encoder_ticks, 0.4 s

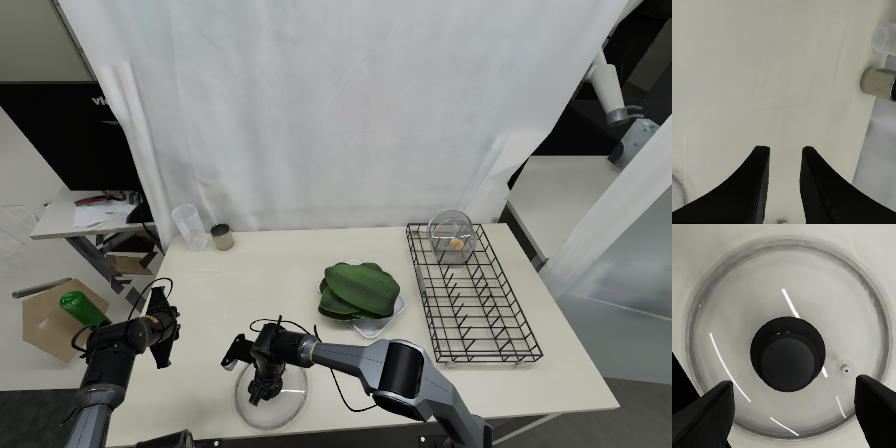R joints 66 124 -96 0 59 0, 167 129 100, 5 13 -99, 93 -36 0, 71. L joints 12 53 -41 -5 46 -85, 243 346 238, 57 11 -81, 80 15 58, 19. Camera -98 -7 913, 70 -3 -72, -2 -100 3
2803,3460,954,2047,2715,2051,71,2190,2653,1583,1990,2572,1082,19

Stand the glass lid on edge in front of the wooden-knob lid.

2808,3486,976,2043,2665,2057,72,2190,2653,1583,1990,2572,1086,19
